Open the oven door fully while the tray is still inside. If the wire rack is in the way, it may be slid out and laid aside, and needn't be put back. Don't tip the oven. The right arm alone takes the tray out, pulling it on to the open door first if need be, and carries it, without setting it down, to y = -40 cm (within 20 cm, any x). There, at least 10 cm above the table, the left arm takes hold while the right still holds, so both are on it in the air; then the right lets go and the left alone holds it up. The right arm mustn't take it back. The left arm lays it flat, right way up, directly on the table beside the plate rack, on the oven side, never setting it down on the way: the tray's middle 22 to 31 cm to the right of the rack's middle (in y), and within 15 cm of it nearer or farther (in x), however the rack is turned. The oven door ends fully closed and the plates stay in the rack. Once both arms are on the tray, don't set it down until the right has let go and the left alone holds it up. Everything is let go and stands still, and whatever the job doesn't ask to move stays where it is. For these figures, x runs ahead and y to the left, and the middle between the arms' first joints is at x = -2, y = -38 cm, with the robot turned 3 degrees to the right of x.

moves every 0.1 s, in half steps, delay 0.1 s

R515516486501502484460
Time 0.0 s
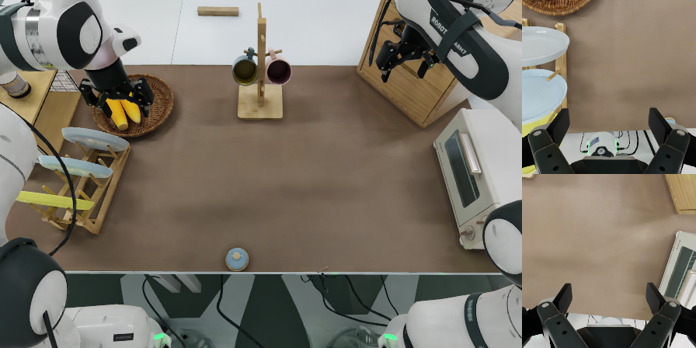C562 R586653395502600496599499513088e601603282 L422667378504600491600496498088e414603264

R531532471503502470460
R544546459505504456460
R548550449507506447473
R551550443510506444489
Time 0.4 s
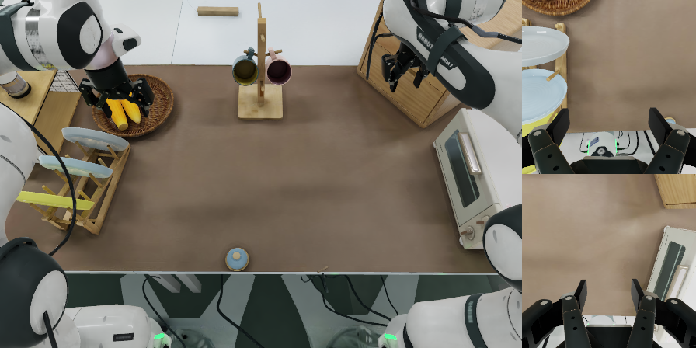C562 R591659392518598494598483512047e600603279 L422667378504600491600496498088e414603264

R555548442511506446500
R558548441511504446500
R560548441511504446500
R559548443511504446500
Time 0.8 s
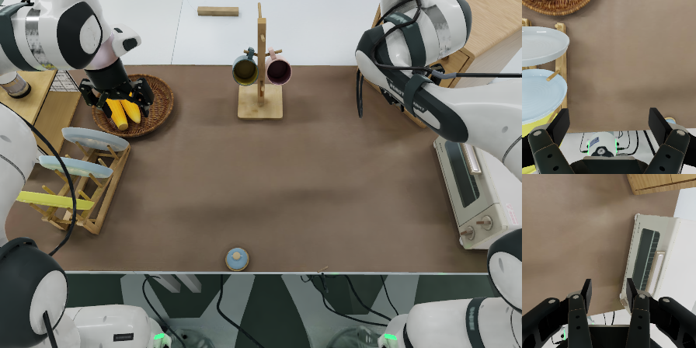C562 R598667385544590495590457510045e598602273 L422667378504600491600496498088e414603264

R558546444511504446500
R558546444511504446500
R556544446511502446500
R557544449511502446500
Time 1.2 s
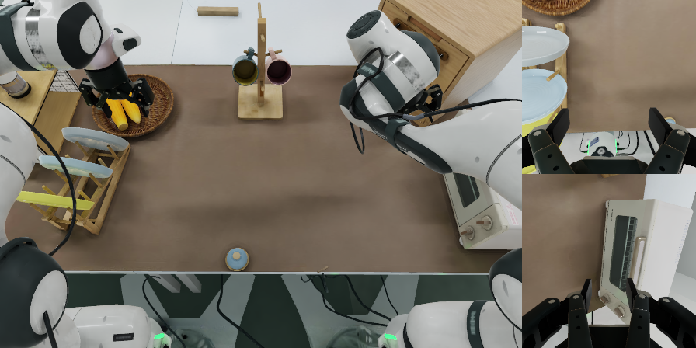C562 R606675377567574495575434507045e596601269 L422667378504600491600496498088e414603264

R557542449511502446500
R556540446511502446500
R555538444511502446500
R555536447510504447500
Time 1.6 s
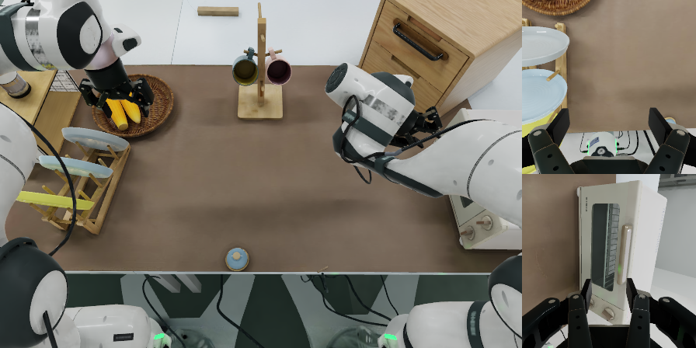C562 R614684370584555497555416504045e595601269 L422667378504600491600496498088e414603264

R553536453508504449500
R556532464507502456500
R557530473506502463500
R561522482504502474500
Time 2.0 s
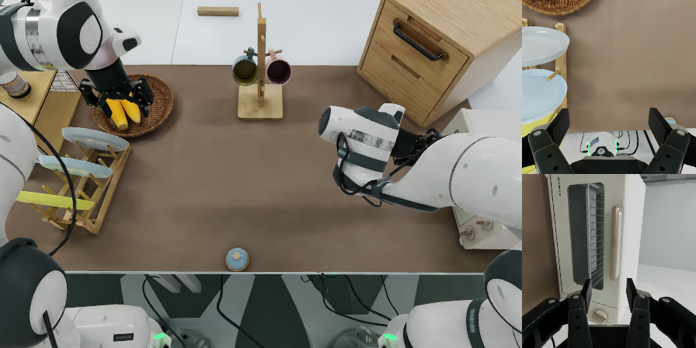C562 R622690363594535497535406501045e595602272 L422667378504600491600496498088e414603264

R563516489505502483500
R569510495505502488500
R574510499504500493500
R571514502
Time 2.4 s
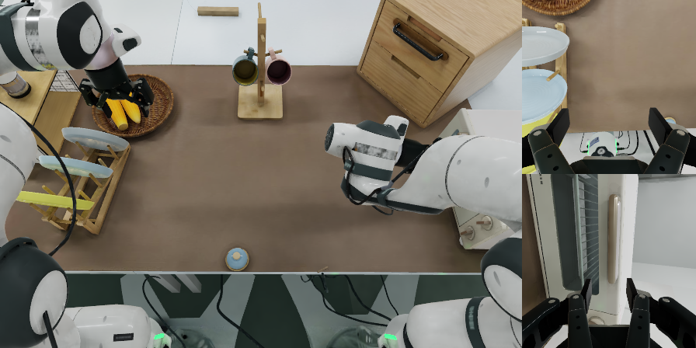C562 R631693361596528496528404501045e596602275 L422667378504600491600496498088e414603264

R567514503
R554510503
R544510502
R536510502506498500500
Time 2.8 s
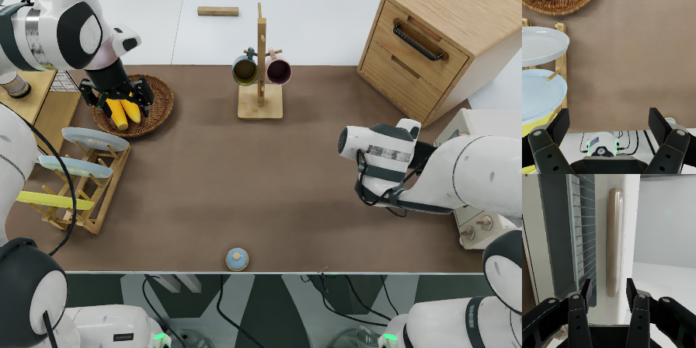C562 R639696361596527495527404501045e597602275 L422667378504600491600496498088e414603264

R527508503506496500500
R521510503
R517514505
R514512505
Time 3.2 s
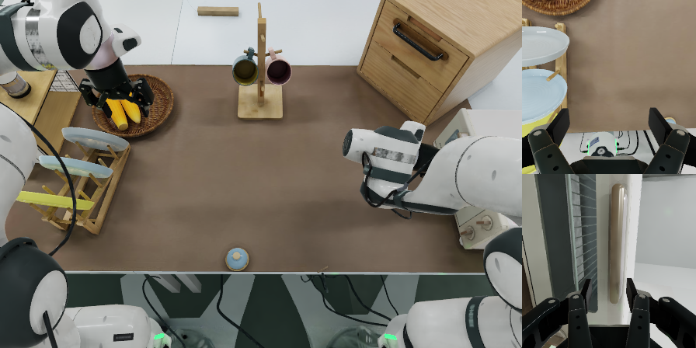C562 R641697361596527496527404501045e597602275 L422667378504600491600496498088e414603264

R513516506
R513518506
R512520508
R512516508
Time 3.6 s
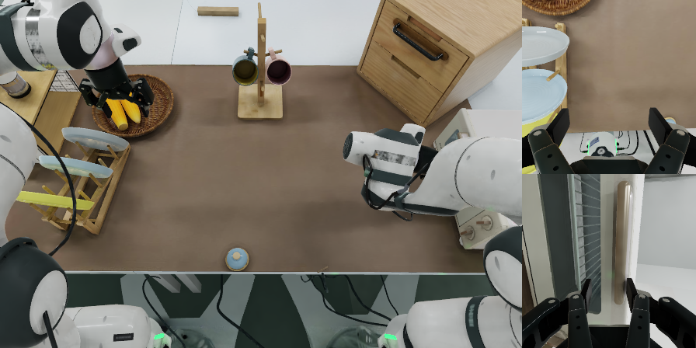C562 R642699360596527496527404501045e597602276 L422667378504600491600496498088e414603264

R512510508
R512510508
R512510508
R512510508
R512510508
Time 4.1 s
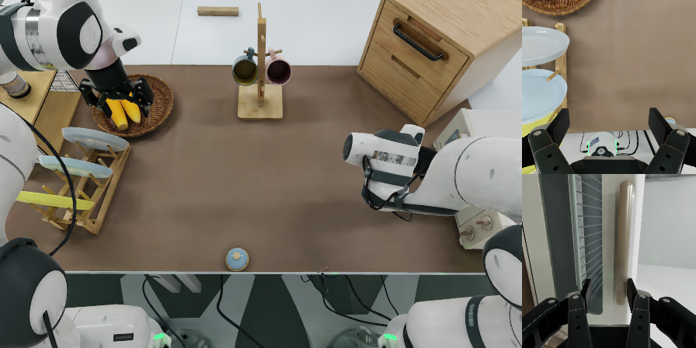C562 R642699360596527497527404500045e598602276 L422667378504600491600496498088e414603264

R509510505
R507510504
R504510504
R504510504
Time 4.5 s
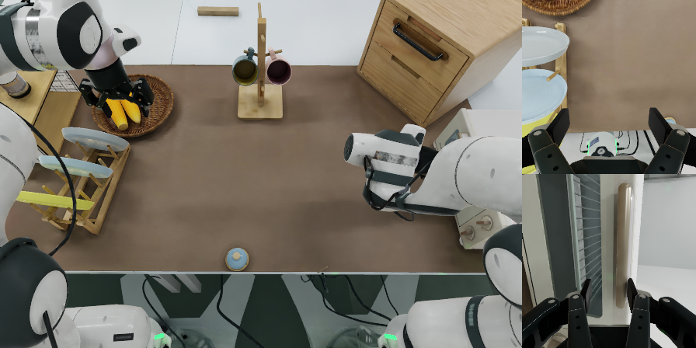C562 R643699361596526497526404499045e597602277 L422667378504600491600496498088e414603264

R504510504
R504510504
R506510503
R504510501
R504510501
R503510500
R503510500
R503510500
R486512501
R469516502
R455520503
R438524504
R428528503
R422534503499504504500
R421538502497504506500
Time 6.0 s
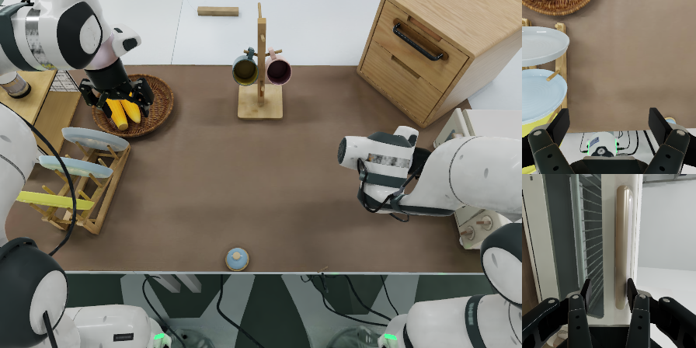C562 R637700361597525499525403499045e597603279 L422667378504600491600496498088e414603264

R425540503497506506500
R442536502497506506500
R449536500497506506500
R456536498497506506500
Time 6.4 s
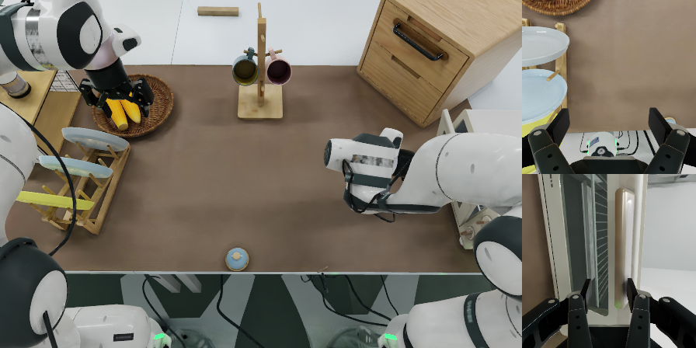C562 R630703362597525500525403498045e596604282 L422667378504600491600496498088e414603264

R459536498497506506500
R464534498496506504500
R470522497496506507532
R476512497496506507532
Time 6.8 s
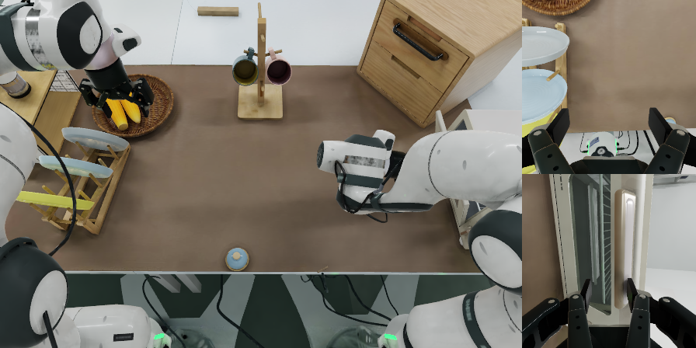C562 R626705362597526500526403499046e595605285 L422667378504600491600496498088e414603264

R479502497496506507532
R481484494497508506520
R481480494499508504508
R484478491499506504500
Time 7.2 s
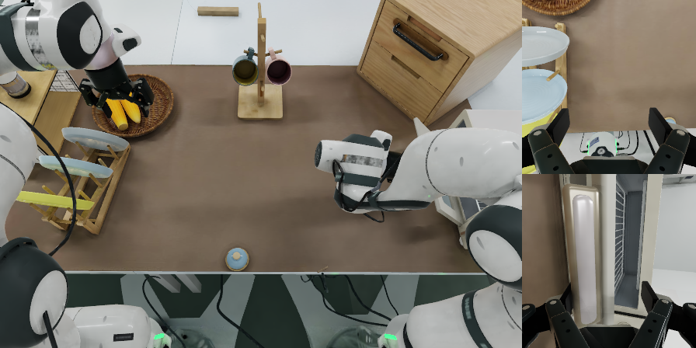C562 R625708363596528500528404499078e595605287 L422667378504600491600496498088e414603264

R485476492499506501500
R485476492499506501500
R485476492499506501500
R485476492499506501500
R485476492
R485476492
R487476494
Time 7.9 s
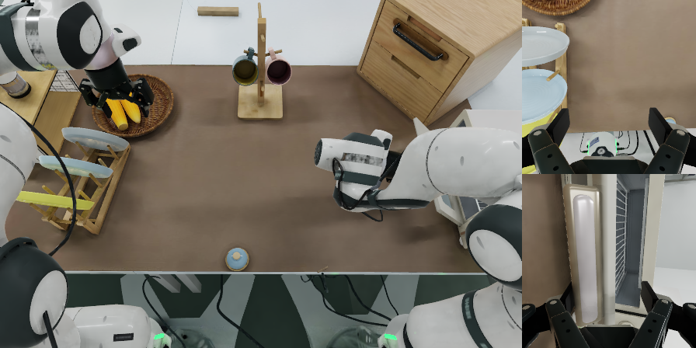C562 R624708363595530498530405498078e595606287 L422667378504600491600496498088e414603264

R490476494
R493478493
R495480493
R495480493
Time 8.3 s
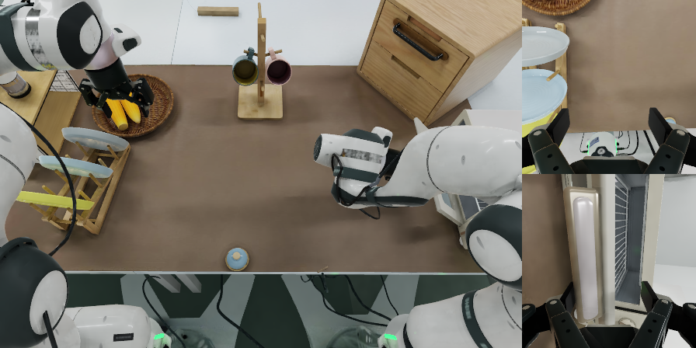C562 R623707363595530496530405498078e595605287 L422667378504600491600496498088e414603264

R495482493
R495486493
R497490495
R501494496
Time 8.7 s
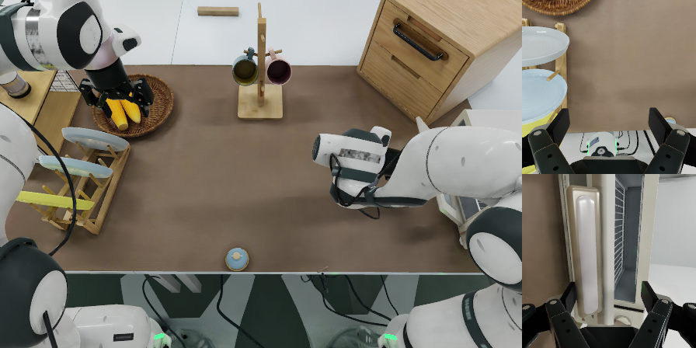C562 R622705362596529496529404499078e595605286 L422667378504600491600496498088e414603264

hold
R504502498
R504504498
R504504498
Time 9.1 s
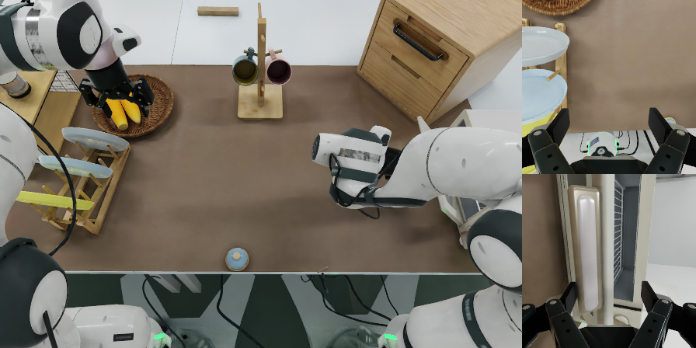C562 R622704362596529496529404499078e595605285 L422667378504600491600496498088e414603264

R504504498
R504504498
R504504498
R504504498
R504504498
R496528499501498511500
R489552498501498523500
R482572500502500534500
R482582502502500540500
R486584504501500541500
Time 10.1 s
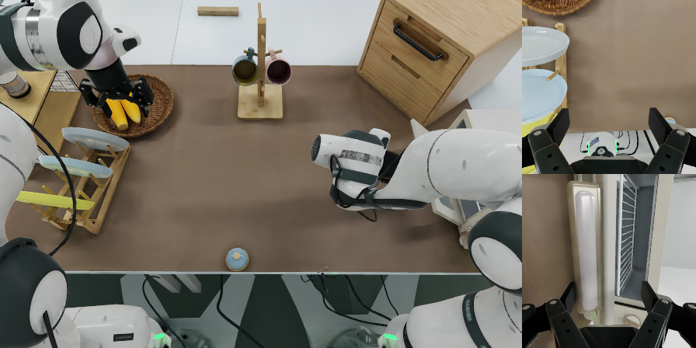C562 R619712361592540497540408499078e595605284 L422667378504600491600496498088e414603264

R488584505501500541500
R493580505502502534500
R496576504503502527500
R490564505501502520500
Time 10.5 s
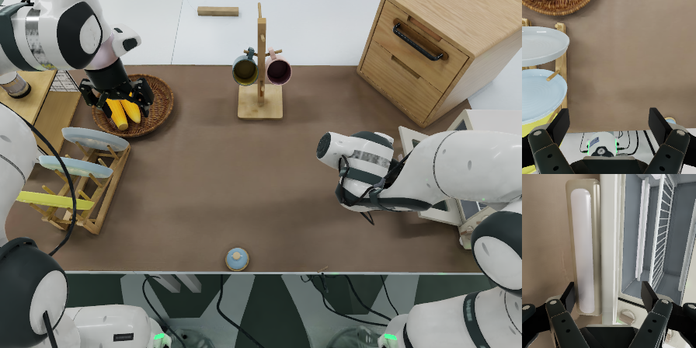C562 R617722361584554498554416499078e596604284 L422667378504600491600496498088e414603264

R485558505501502514500
R468544506502502510500
R451536507502504507500
R437526508502504507500
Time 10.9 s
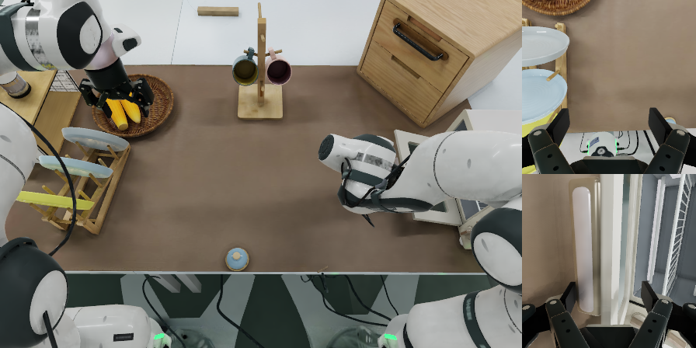C562 R615726361582557498557418500078e596605285 L422667378504600491600496498088e414603264

R426520511503504505500
R439480520502504489460
R453446528501506472460
R481438534501506463460
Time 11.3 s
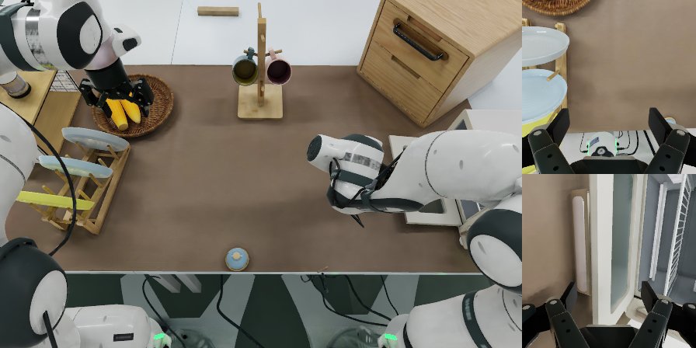C562 R608723361584555499555416500070e594605286 L422667378504600491600496498088e414603264

R501446541501506460467
R538476542501504463482
R568500541502502464492
R560516535503502476500
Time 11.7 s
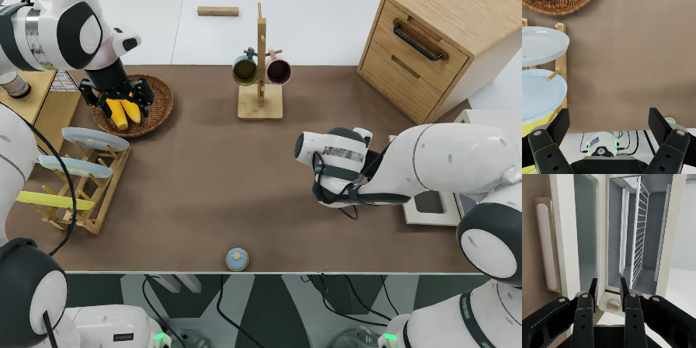C562 R609712364593538497538407501029e593607290 L422667378504600491600496498088e414603264

R568522532504502477500
R573520530503500476500
R564518528505500480500
R572520524503500479500
